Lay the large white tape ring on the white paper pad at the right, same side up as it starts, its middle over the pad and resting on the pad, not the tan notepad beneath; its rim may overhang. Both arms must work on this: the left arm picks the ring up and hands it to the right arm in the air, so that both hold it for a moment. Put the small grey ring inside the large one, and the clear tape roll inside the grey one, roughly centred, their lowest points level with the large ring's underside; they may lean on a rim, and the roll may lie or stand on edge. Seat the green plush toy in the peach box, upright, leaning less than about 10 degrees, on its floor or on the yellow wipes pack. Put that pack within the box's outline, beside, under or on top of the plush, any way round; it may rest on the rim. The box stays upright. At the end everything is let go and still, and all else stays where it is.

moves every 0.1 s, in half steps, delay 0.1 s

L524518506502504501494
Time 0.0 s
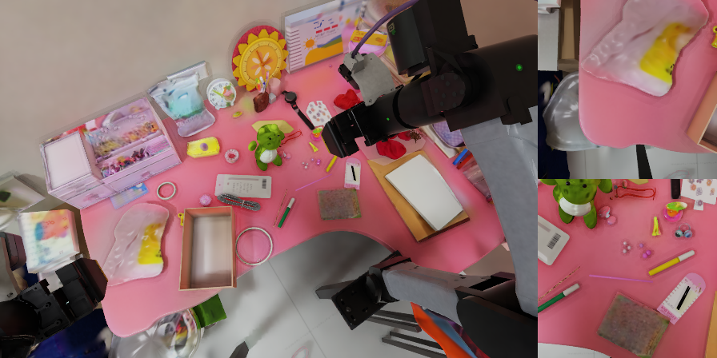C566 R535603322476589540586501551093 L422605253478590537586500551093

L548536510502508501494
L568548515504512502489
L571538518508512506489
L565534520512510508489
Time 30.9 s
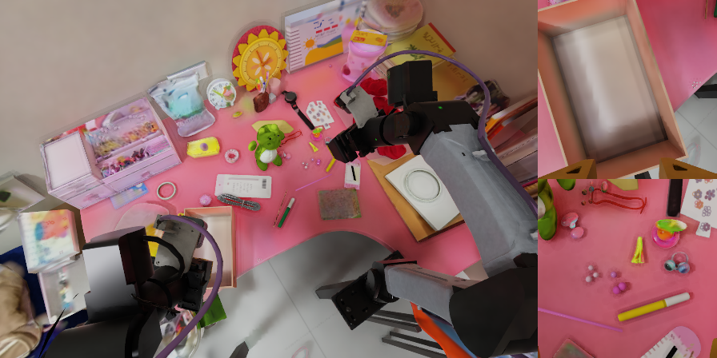C566 R537634337463583541575501566072 L463628266513588546598496481024

R451474517503490499512 L460488471500476511500
R445476521501490498512 L457488470500474511500
R428478525501484498506 L447484466501470512500
R444480519503488499500 L458484472504476511500
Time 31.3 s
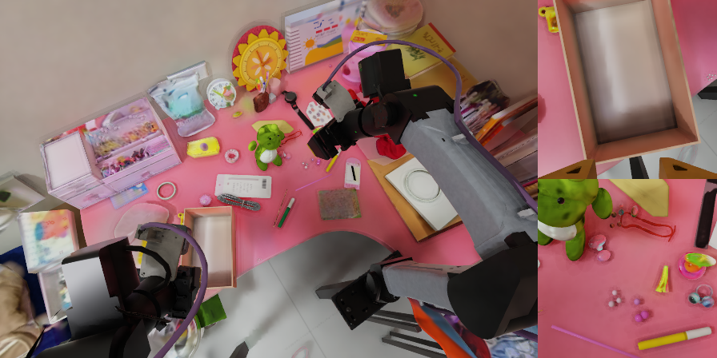C566 R526633339460584537569501573083 L458628262508589545600495492024

R445480519503490499500 L459482473504476511500
R441478524504488500500 L456482472502474510500
R421476530504484500500 L449482466500470511500
R442478522504488500500 L459482473501478512500
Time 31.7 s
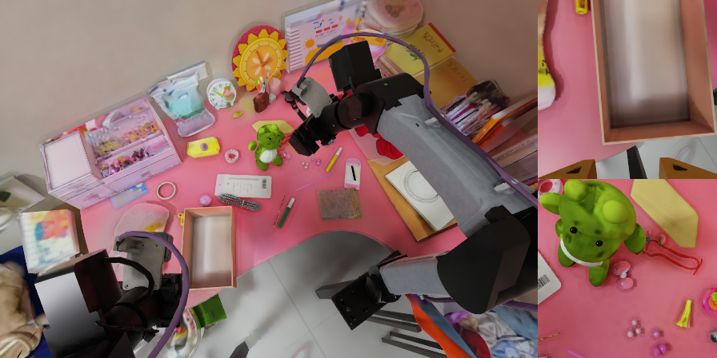C566 R515633341457585532562501578083 L453628259503590544600495504024

R445478521504488500500 L461478474503478512500
R438476525504486500500 L455472473504476511500
R421478530504482500500 L447470467503470512500
R441484520502486501500 L458470477505476513500
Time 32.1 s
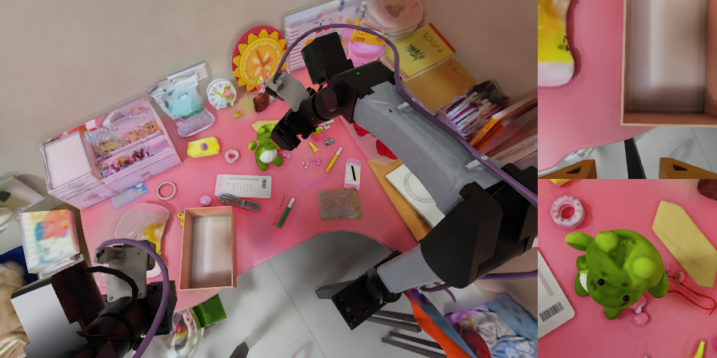C566 R504633345455584529555501583083 L447628255499591542599494515024

R445486515501486498500 L460468476505478513500
R440482517501484498500 L457466474505476513500
R421480524503480499500 L448464468505470513500
R438486512501482498500 L460468476504478515500
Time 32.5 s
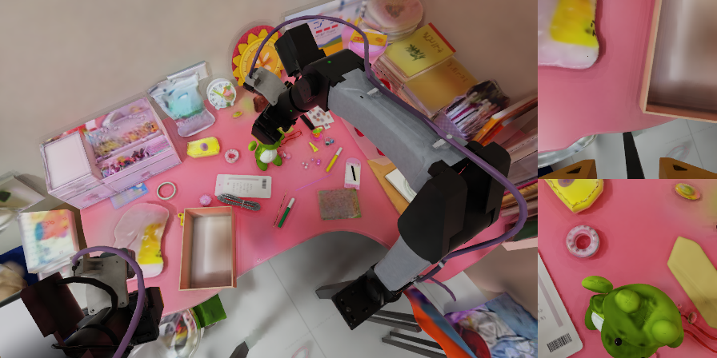C566 R493632348453584526549501587083 L442626251494591541596494526024

R443494510499480497500 L459470473502478514500
R442494511499480497500 L457468470502476514500
R428494518501476498500 L447466466502470514500
R428520509501472498500 L446466465501470513500
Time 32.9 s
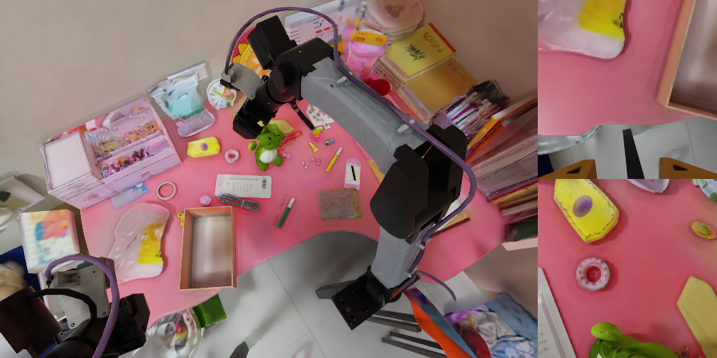C566 R482633352452585522541500591083 L437625248490591539593495537024

R437542503498468499500 L445468462499468513500
R453546501496472498500 L447470466499470513500
R458552505499472502500 L449476466497472512500
R463546503501472503500 L453478468497474512500
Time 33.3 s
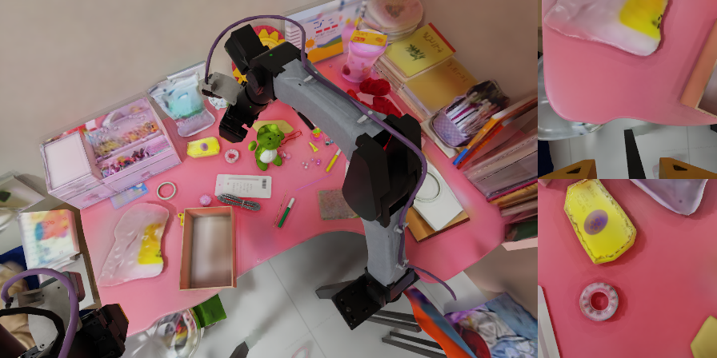C566 R475643352453587514531501595083 L431623243484591537586495550024

R463542503502472505500 L455476469497476512500
R464538506503474508500 L462476472497478512500
R471522507505480509500 L470478480497484512500
R473514507505482509500 L473480481497486512500
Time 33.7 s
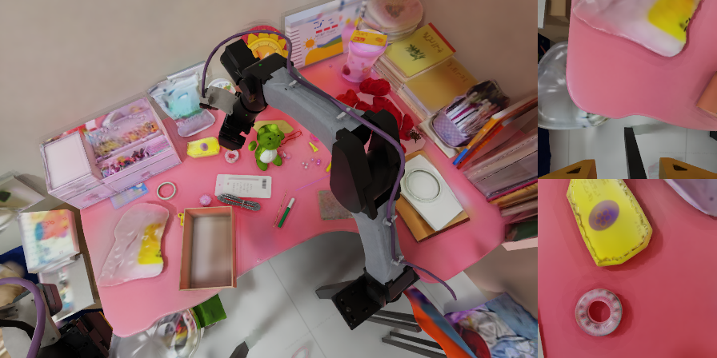C566 R472652353453588509522502598083 L426622240481592535581495558024

R474510504505484509500 L475480482496486514500
R475518502503484508500 L473480481496486514500
R476520500501486507500 L475478482496488514500
R478518499499486506500 L475480482497488512500
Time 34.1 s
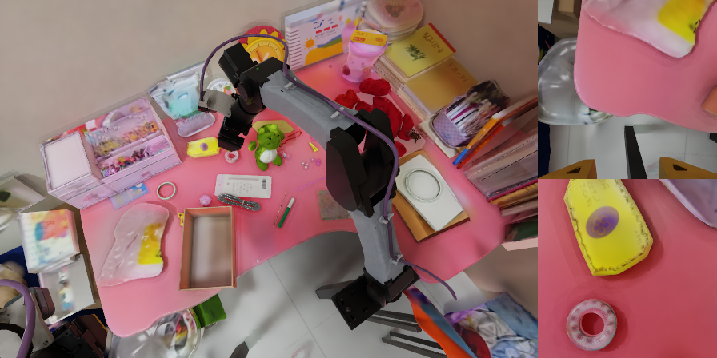C566 R470654353452587509518500598083 L425622239480592533579495562024

R480518500499488506500 L477480483497488512500
R480518500500488504500 L477480483497490512500
R480516500499488506500 L477480483498490514500
R483508499499488506500 L480480487498492514500
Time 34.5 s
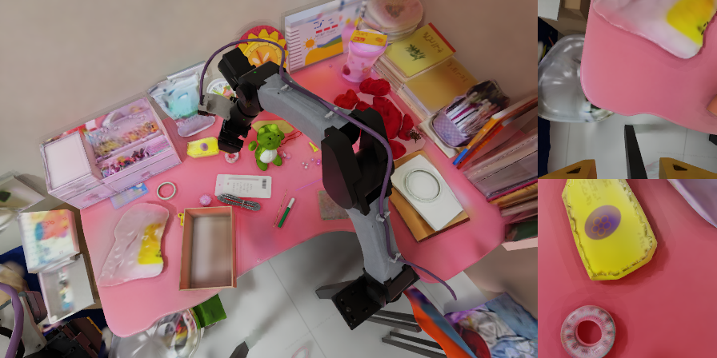C566 R469657353452588507516501599083 L423621238479592532577495564024

R485502500501490507500 L483480488498494514500
R485496500501492507500 L484480491498494514500
R487494501501492507500 L484480491498494514500
R487494499499492506500 L484480491498494514500
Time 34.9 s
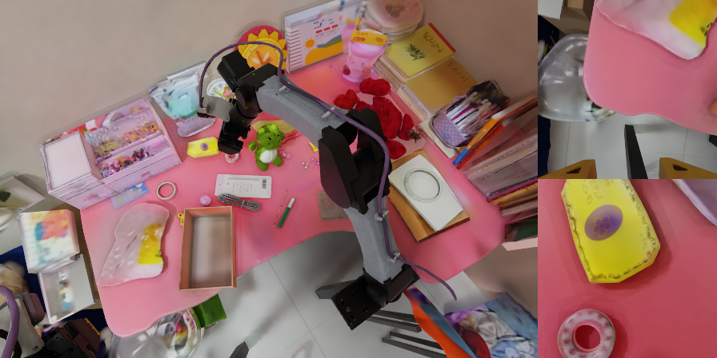C566 R469658353452587507515500599083 L423621237478592532576496565024

R487494499499492506500 L486482492499496513500
R489496500500494504500 L491486496500496509500
R490494502 L495488498501498507500
R495492502 L496492500
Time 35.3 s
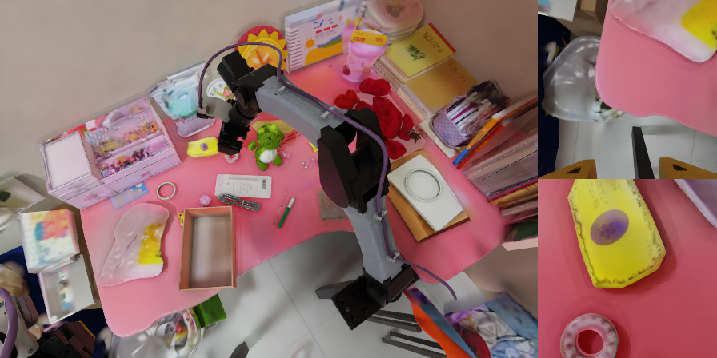C566 R468659353450587505512501599083 L421620236474592530575500566024

R495494502 L497494501
R500498500 L498498504
L498498504
L498498504
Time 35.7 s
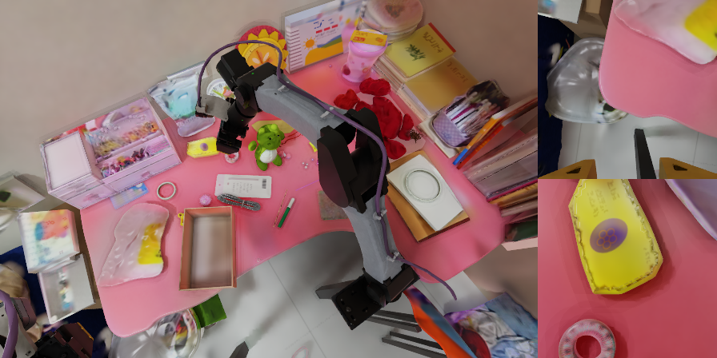C566 R467658354449586505511500599083 L421619236473592530575500567024

L497498503
L498498504
L498498504
hold
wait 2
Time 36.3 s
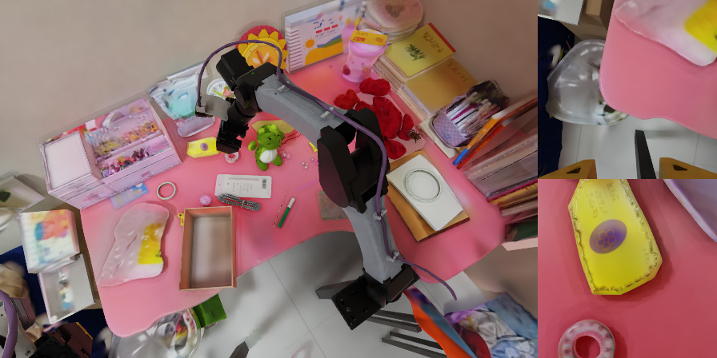C566 R467657354449586505511500599083 L421619236472591530575500567024

hold
R487516499499494502500
R474532499498488504500
R454550499499478508500
R446556498500474511500
R452542499501478512500
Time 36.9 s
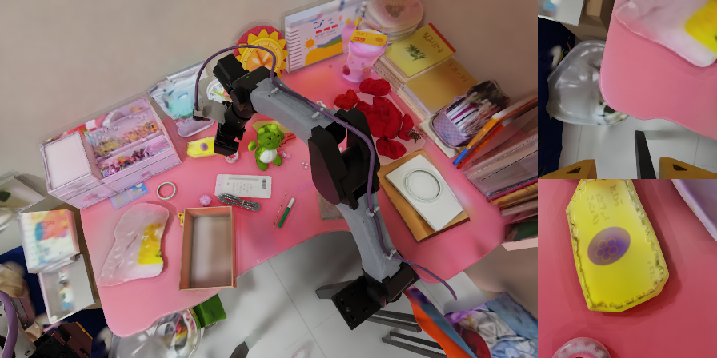C566 R462665354448586500504503600083 L421619236472591530575500567024

R458528501503482512500
R462516507506486511500
R463514510508488512500
R473510507507490510500
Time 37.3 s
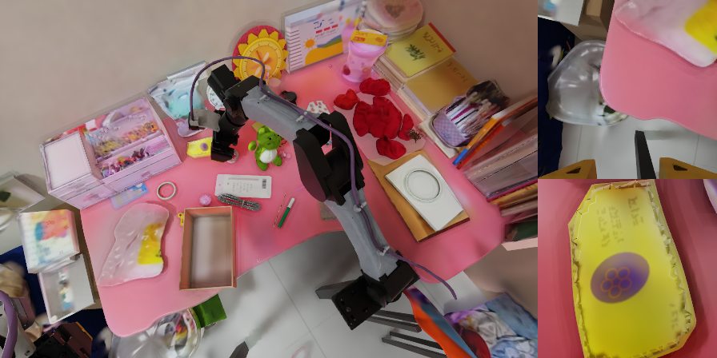C566 R457671353446584496496503600083 L421619236472591530575500567024

R479514504503494508500
R480512504503496508500
R482510507504496506500
R482510505504498506500
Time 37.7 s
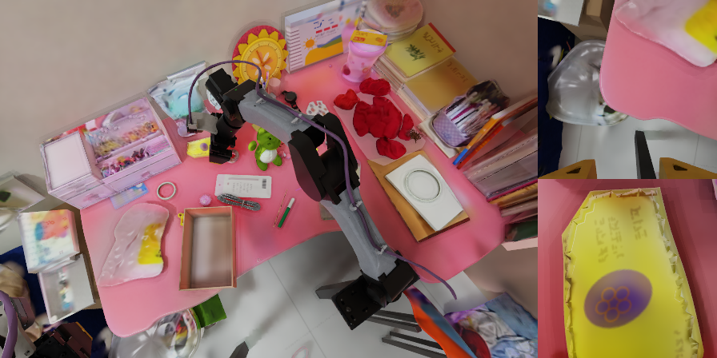C566 R456674353446584494494503600083 L421619236472591530575500567024

R482512505504498506500
R483514503504498506500
R486516502502498505500
R490516502
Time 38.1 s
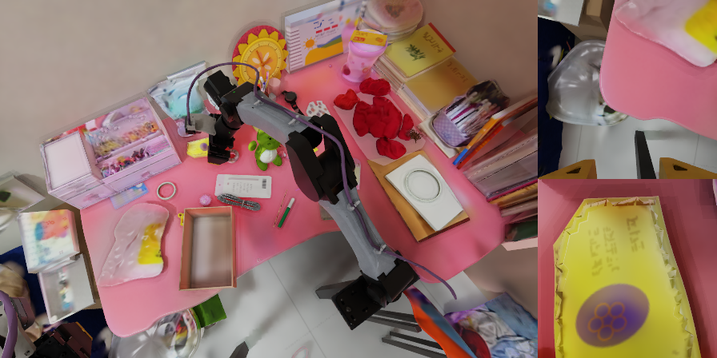C566 R454675353445583495493502600083 L421619236472591530575500567024

R493510501
R493510501
R494510499
R494510499
R496510500
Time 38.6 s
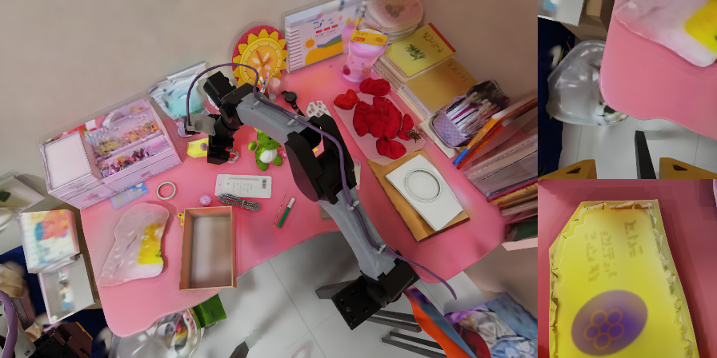C566 R454675354444583495493501600083 L421619236472591530575500567024

R496510498
R499508497
R502508496
R502508496
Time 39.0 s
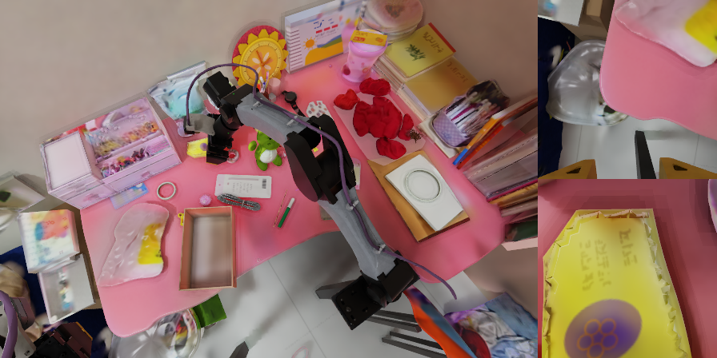C566 R453675354443582496493500600083 L421619236472591530575500567024

R504508495
R504508495
R504508495
R504508495
R506508496
R506508496
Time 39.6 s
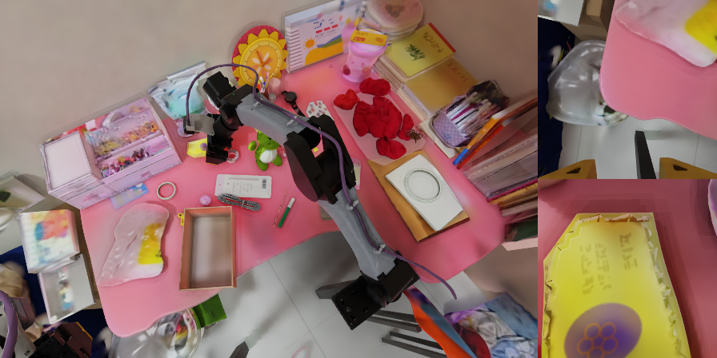C566 R452675354442581495492500600083 L421619236472591530574500567024

R506508496499502497494
R506508496500502496494
R508508497498502495489
R510508498499502493489
R510508498499502493489
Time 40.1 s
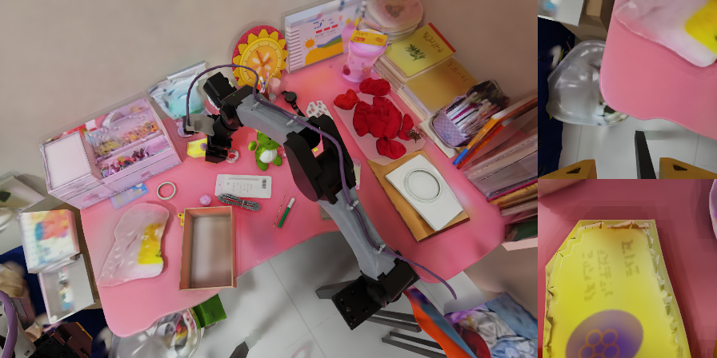C566 R452675354441580495492500600070 L421619236472591530574500567024

R512508499499502493489
R509508500499502493489
R511508500499504493489
R511506500501504494489
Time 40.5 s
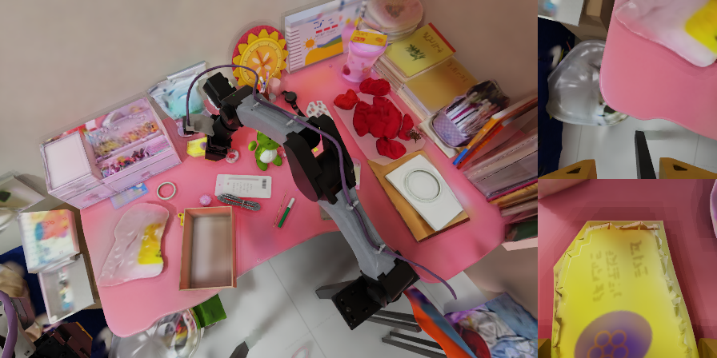C566 R452675354440580495492500600059 L421619236472591530574500567024

R509506500501502494489
R509506500501502494494
R509506500501502494494
R509490500501502494494
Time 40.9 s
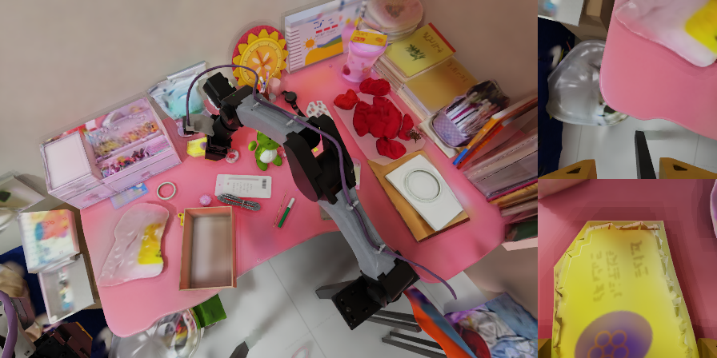C566 R452675354440580495492500600059 L421619236472591530574500567024

R509474500500502496504
R510442498501502494500
R510408498
R513380490
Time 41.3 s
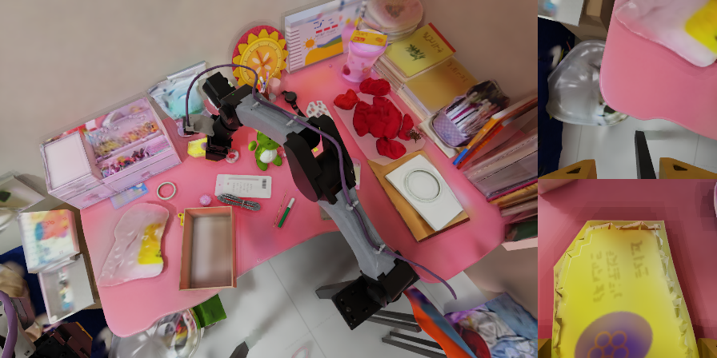C566 R454675352446584494493503600059 L421619236472591530574500567024

R508360488503500503500
R514352473506498505500
R503354484512498512500
R506342476518498514500
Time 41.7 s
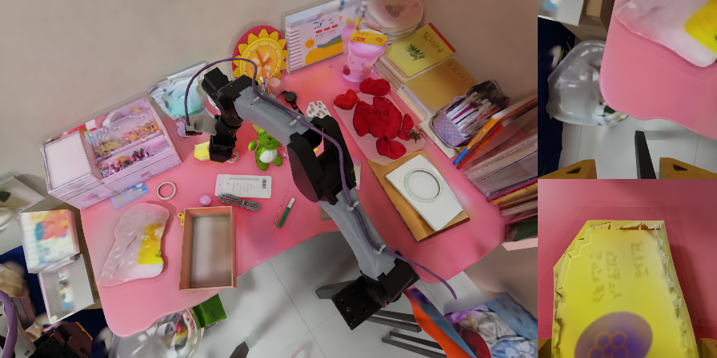C566 R459669348454588490494509599059 L421619236472591530574500567024

R515342467516498514500
R525346454516498509500
R523356444516498509500
R520366436515498507500
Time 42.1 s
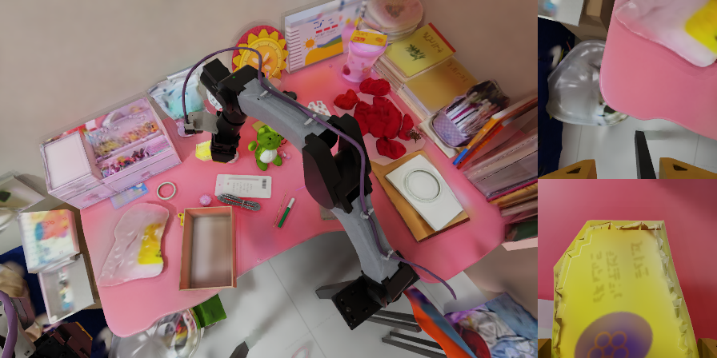C566 R464657340458590491494507600059 L421619236472591530574500567024

R508384447513500510500
R498402445513500510500
R495418437511502509500
R494422425512502508500
